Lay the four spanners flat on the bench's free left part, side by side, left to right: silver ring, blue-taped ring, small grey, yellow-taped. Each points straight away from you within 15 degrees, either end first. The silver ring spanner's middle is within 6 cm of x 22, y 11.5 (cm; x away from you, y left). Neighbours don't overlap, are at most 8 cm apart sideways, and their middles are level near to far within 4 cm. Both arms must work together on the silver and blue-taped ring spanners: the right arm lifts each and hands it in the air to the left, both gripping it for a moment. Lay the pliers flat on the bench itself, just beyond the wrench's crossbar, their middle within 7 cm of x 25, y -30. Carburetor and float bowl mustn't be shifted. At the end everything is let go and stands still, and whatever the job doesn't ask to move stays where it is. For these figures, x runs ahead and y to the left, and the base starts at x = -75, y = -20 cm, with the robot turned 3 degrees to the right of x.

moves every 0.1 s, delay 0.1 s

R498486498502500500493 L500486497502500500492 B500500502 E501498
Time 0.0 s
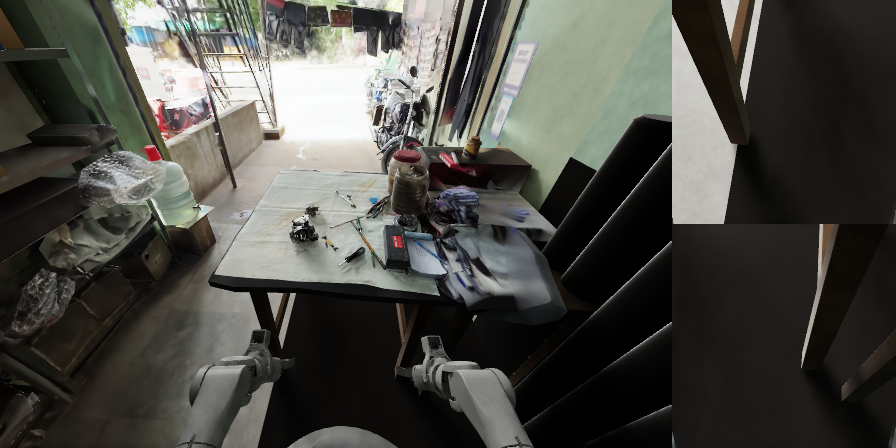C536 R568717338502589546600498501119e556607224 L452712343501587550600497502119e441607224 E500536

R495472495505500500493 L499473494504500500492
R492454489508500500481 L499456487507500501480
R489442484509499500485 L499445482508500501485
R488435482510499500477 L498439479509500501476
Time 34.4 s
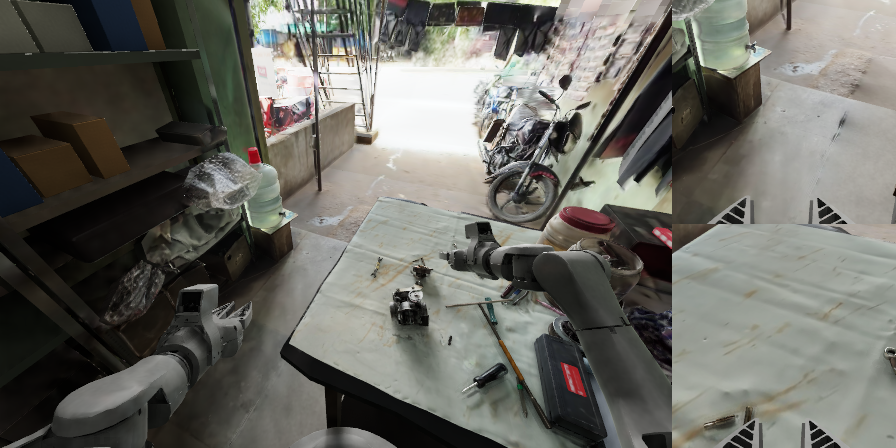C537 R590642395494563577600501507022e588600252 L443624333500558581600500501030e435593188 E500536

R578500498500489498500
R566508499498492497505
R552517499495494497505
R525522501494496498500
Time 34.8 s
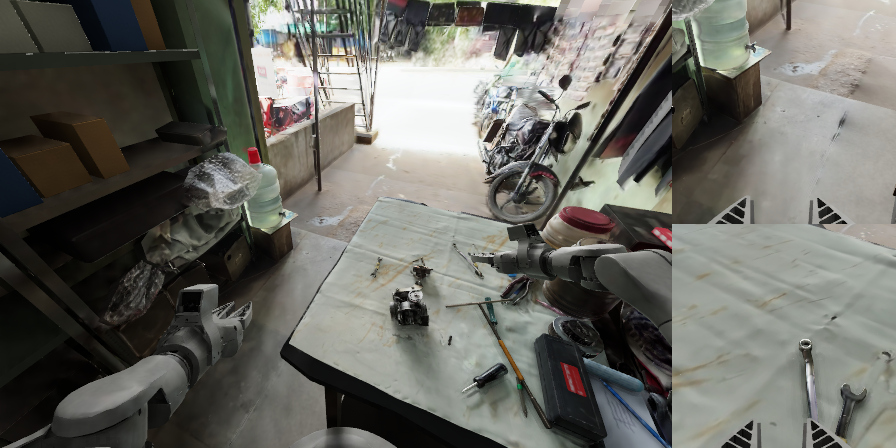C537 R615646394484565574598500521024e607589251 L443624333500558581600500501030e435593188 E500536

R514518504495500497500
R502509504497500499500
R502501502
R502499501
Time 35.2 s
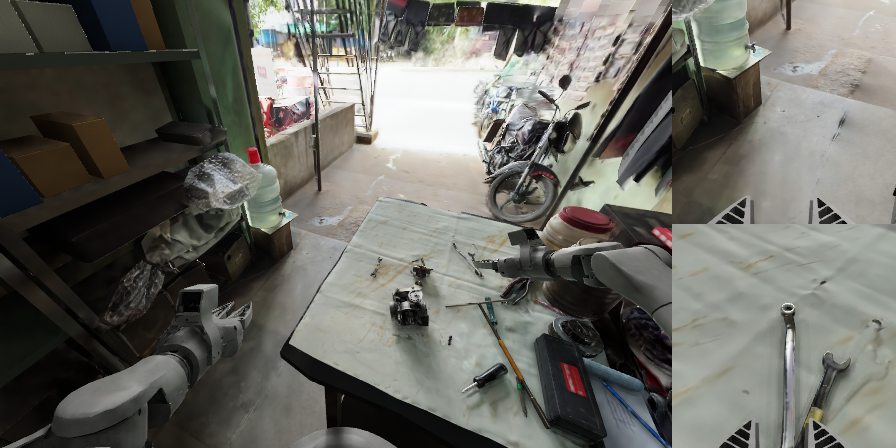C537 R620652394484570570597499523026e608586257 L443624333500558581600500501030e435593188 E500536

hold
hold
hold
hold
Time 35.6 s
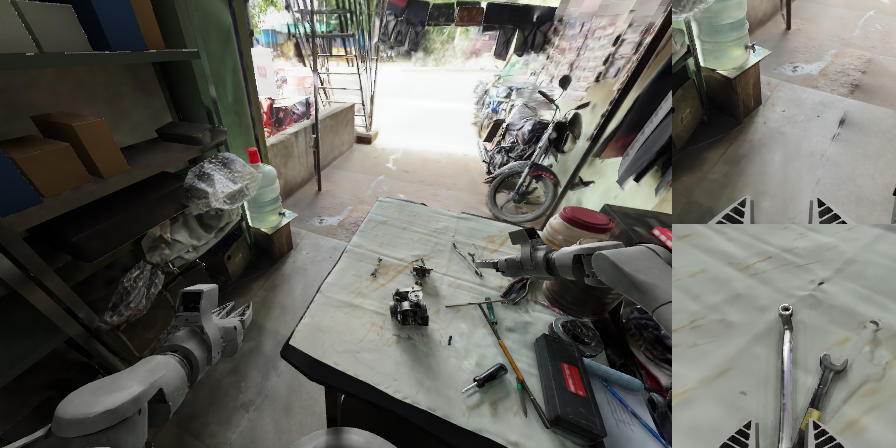C537 R620652394484570570597499523026e608586257 L443624333500558581600500501030e435593188 E500536

hold
R499506508
R498511516
R497507522501501500500
R498504522
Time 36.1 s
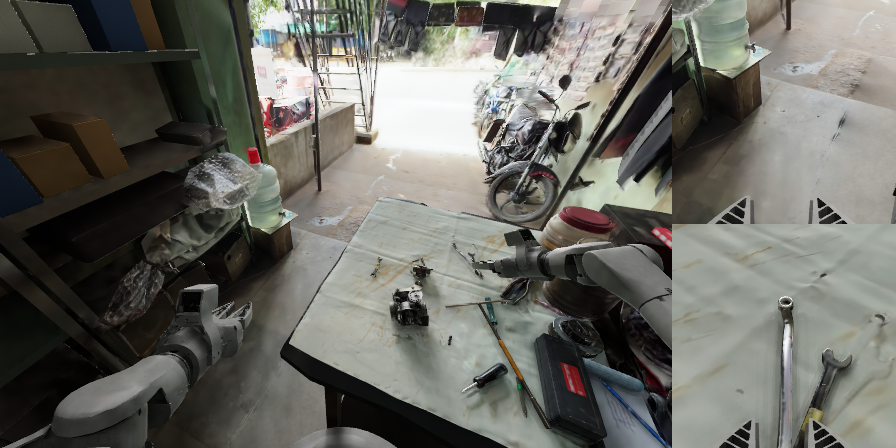C537 R620656397485571569597499523026e607586261 L443624333500558581600500501030e435593188 E500536

R499505513
R500505506
R500505500
R500504499
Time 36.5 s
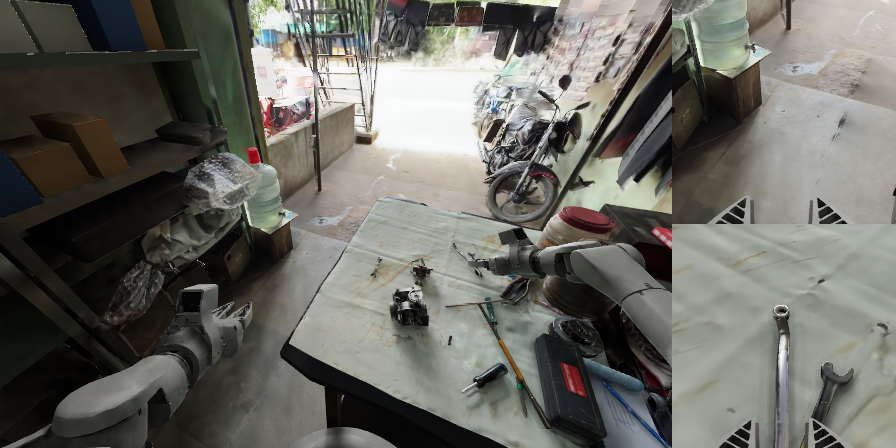C537 R619658401485570570598499522026e604586265 L443624333500558581600500501030e435593188 E500536

R500503499
R500503498
R500502499500500500475
R500501499500500500475
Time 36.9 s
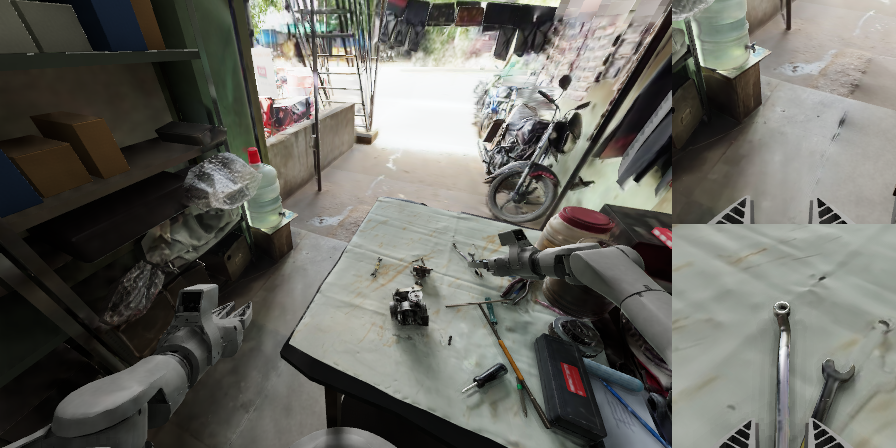C537 R619659401485570570598499522017e604587264 L443624333500558581600500501030e435593188 E500536

R500500500501500500492
R500500500501500500493
R501500500500501500493
R501500500500501500493
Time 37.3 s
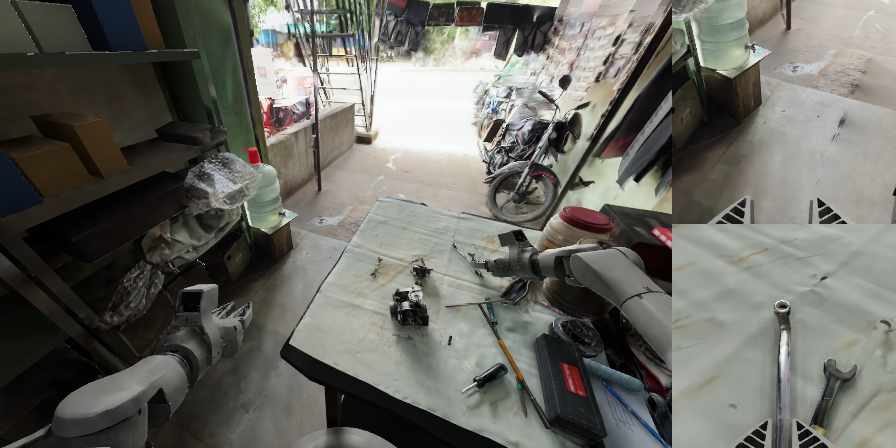C537 R619659401485570570597499522008e604587264 L443624333500558581600500501030e435593188 E500536

hold
hold
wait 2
R500487500500495500493 L509499505501506501500
R499473500501491500493 L519499510502511502500
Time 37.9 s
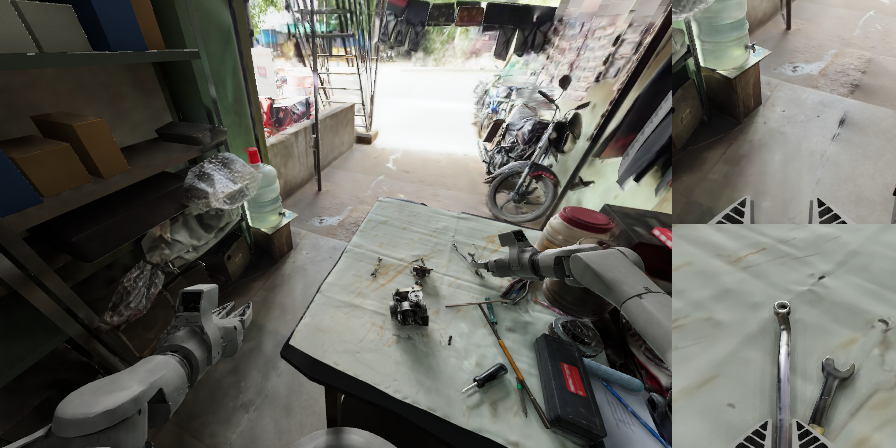C537 R619659400484570570597499523008e605586264 L443624334501558581600500499030e433593188 E500536

R491457499503483499493 L535497519504519505500
R481449496504476498493 L545496525505525507500
R466459491507473494493 L552496529505529508500
R455472487509474491493 L552495531505530509500
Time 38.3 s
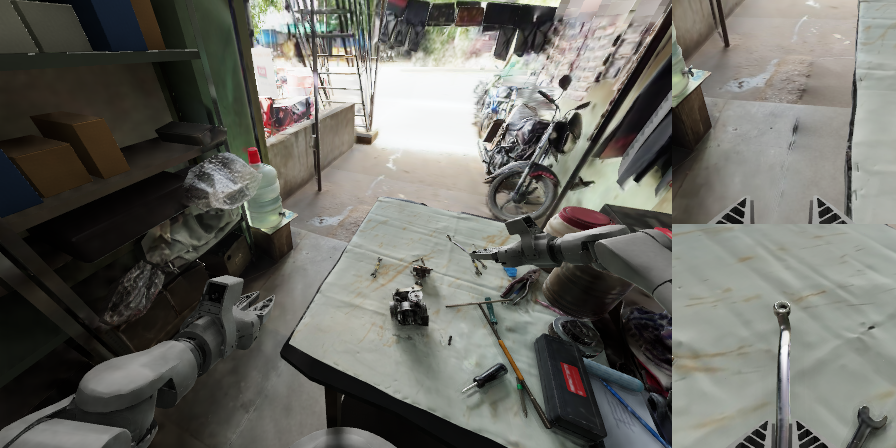C537 R612643399468567566589497546008e611580263 L458624340520555581596507472030e420593197 E500536

R440487479509473491493 L553494532506530509500
R438492477509473491493 L552493532506530509500
R437494476509473491493 L551493532506530508500
R436494475509473491493 L549492534507529509500
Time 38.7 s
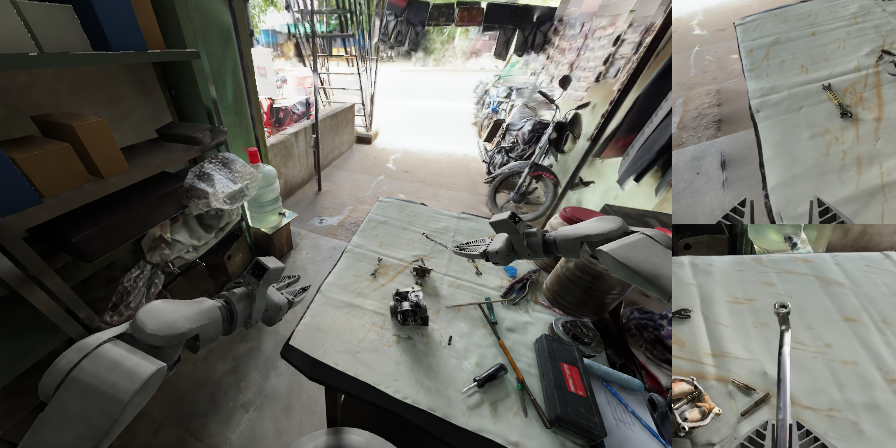C537 R590635392452563561565479573008e615578257 L481623350546554570575518436030e401591222 E500536

R436493476509473491493 L548492534507529509500
R436492477509474491493 L547490536507529509500
R445491481508477493493 L545488538507529508500
R454490485507480494493e495504508 L545485541508528508500
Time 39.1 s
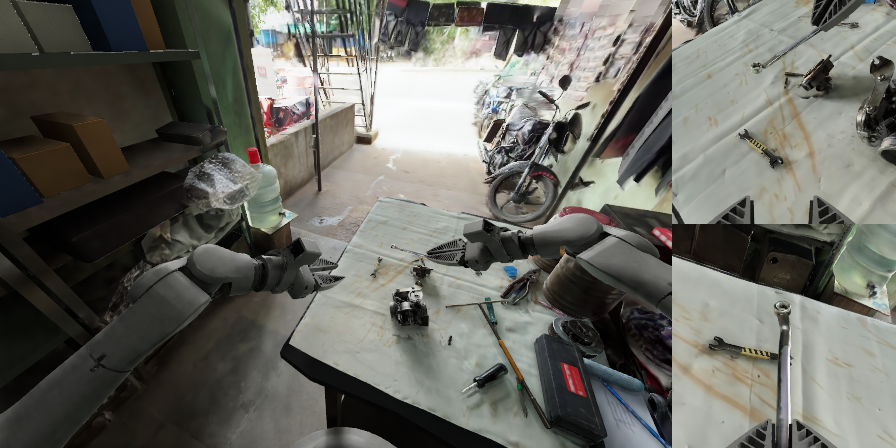C537 R566633383440563550533463587008e616578255 L503624359567557548539529413030e395582253 E500536

R470493491505487496494 L545484542509528508500
R480495495503493498493 L548482541509528507500
R492500497501497499493 L546486537508527506500
R496501498 L544489532507525505500
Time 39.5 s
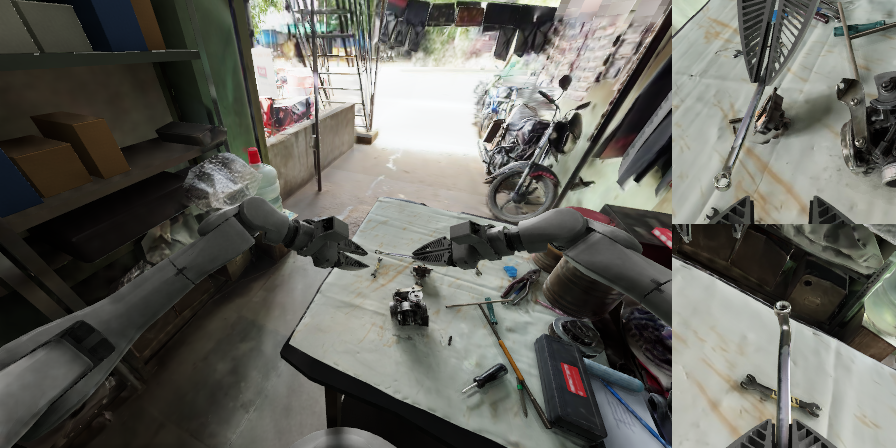C537 R556630380436563545519456588007e615579257 L521624371575562524499538407030e404573282 E500536

R498501498 L539497524504514503500
R499502499 L535502518502504501500
R499502499 L532512510e525494516
R499502499 L531518507e524496513
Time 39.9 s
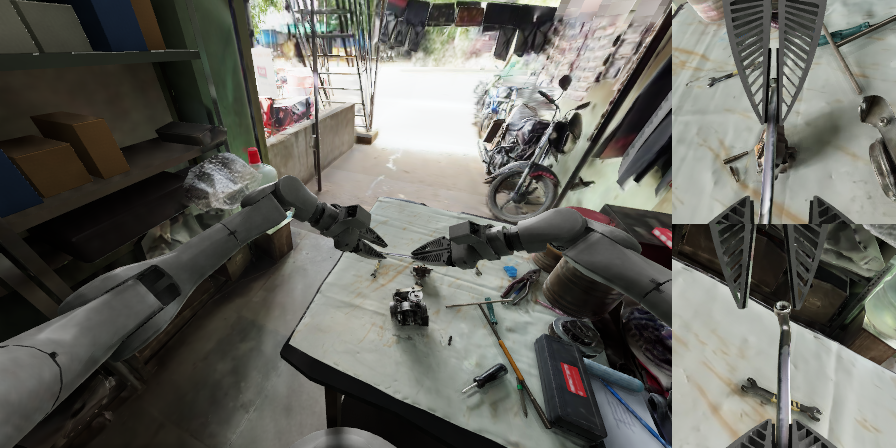C537 R555630380436562544518456588007e615579257 L535626379575565514482541410030e419566298 E500536

L524514507
L519510505
L510505503
L504501501
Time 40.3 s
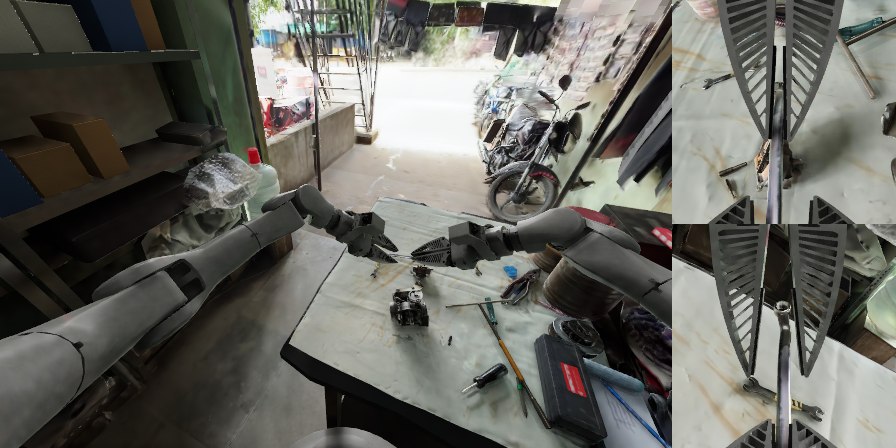C537 R555631380436563544518456588007e615579257 L543632381575564514482541410030e426565302 E500536

hold
hold
L501500501501501500469
L501500501501501500469
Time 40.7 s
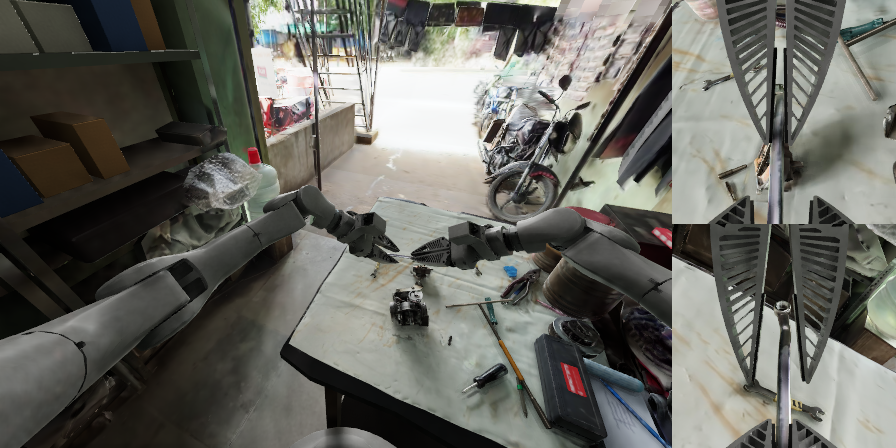C537 R555631380436563544517456588007e615579257 L544632381575564514482541411021e427565302 E500536

L500500500500500500489
L500500499500500500492
L500500499500500500492
L500501499500500499492
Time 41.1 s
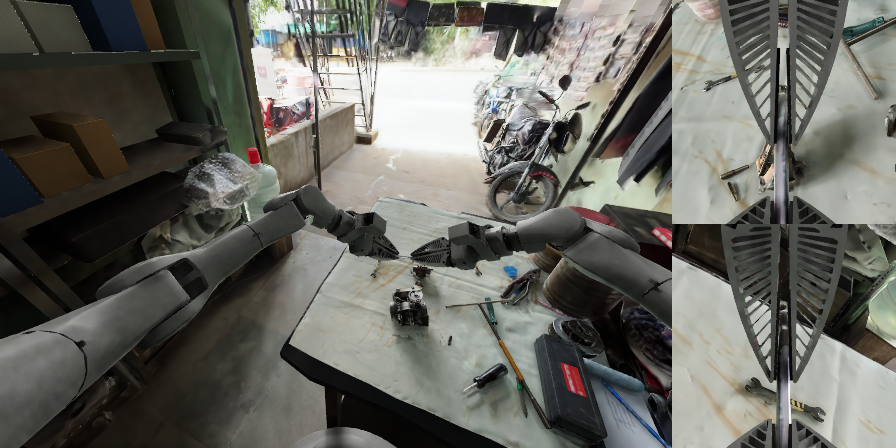C537 R555631379436563544517456588007e615579257 L544632381575564514481542411008e427565302 E500536

L500501500
L500500499
hold
hold
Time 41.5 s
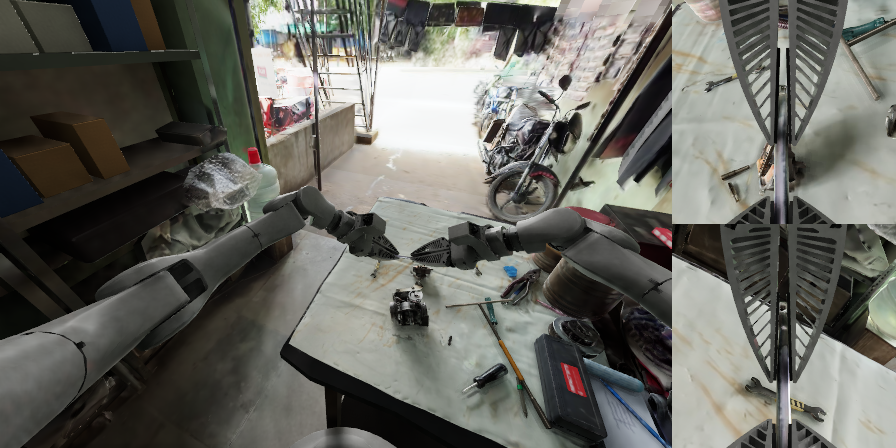C537 R555631379436563544517456588007e615579257 L544632381576564514482542411008e427565302 E500536

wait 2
R501500500500500500524
R501500500500500500524
R507494496500500500520 L491500502
R513488492 L481501505
R526487490498505502500 L473504510498492499492
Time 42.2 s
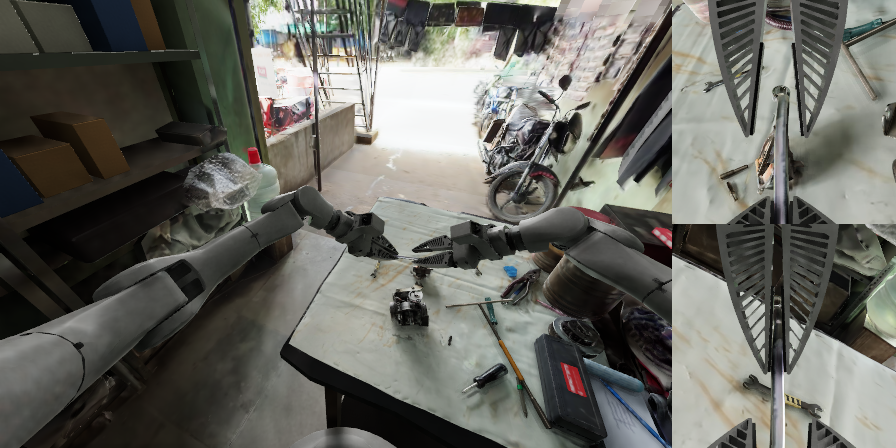C537 R557629379436563544518456588029e616578256 L542632381576563514482542411008e426566301 E500536

R536491489497511503500 L470506512496484498492
R542505497495521505500 L472510511493476497492
R541519500493527507500 L475513510491472496492
R541527502491529509500 L477516508491470496492
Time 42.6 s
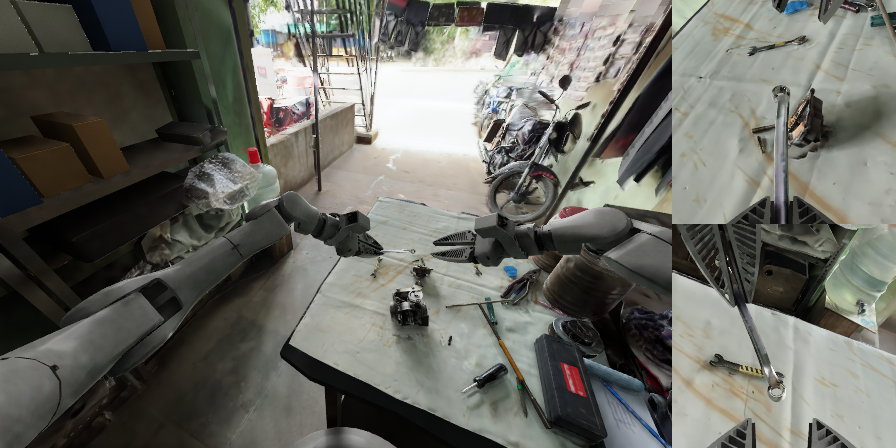C537 R572624381443560557539459582029e620574247 L532632387573561529506536407008e419571294 E500536

R540527503491529509500 L477516507491470496492
R541524506493530509500 L479516506490470495492
R540521507494530509500e482525490 L481515506490470495492
R539522507493530510500e478528498 L482515506491471495492
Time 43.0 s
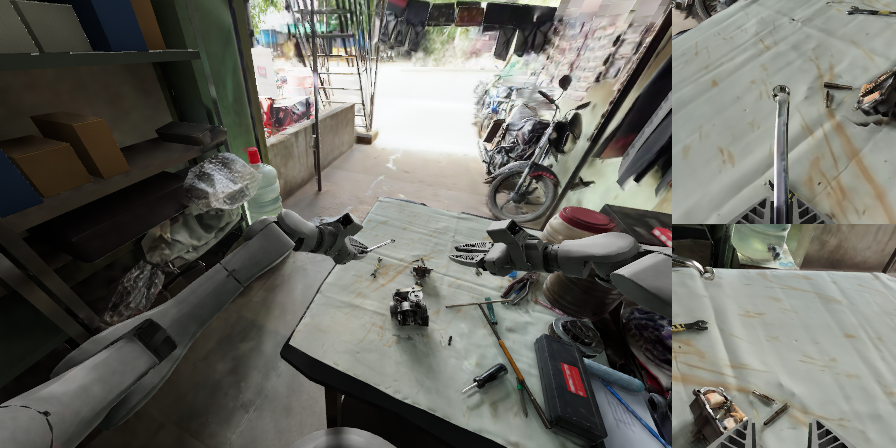C537 R590632385464560571574472561029e618579240 L522636392560562551547524415008e419583284 E500536

R538519509494530511500 L483514506491471494492
R539514513495530510500 L485514505491471494492
R539513514495530510500 L488514504490470494492
R537512514495529510500 L491514503491471494492
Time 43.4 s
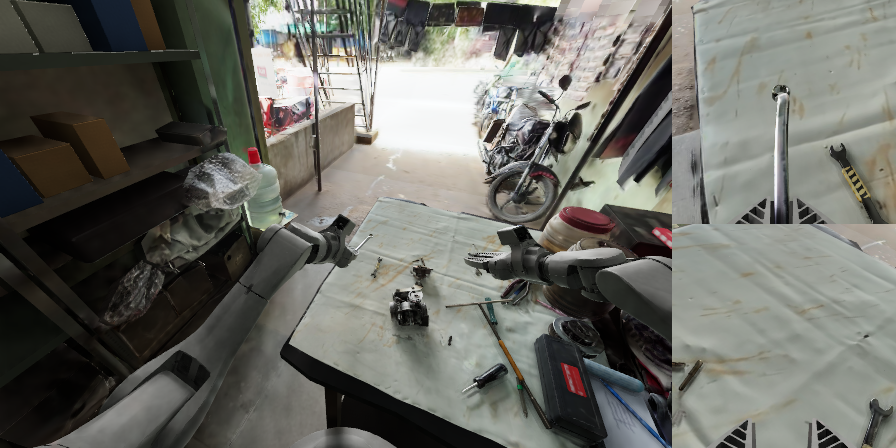C537 R607640388488563577596487525029e608589243 L513640397540564565580511441008e433593277 E500536

R535513514496529510500 L495516502491472494492
R524517513496523508500 L496523502493481496492
R513521513497516506500 L498527503495490497492
R505521511497510504500 L495529507499496499492
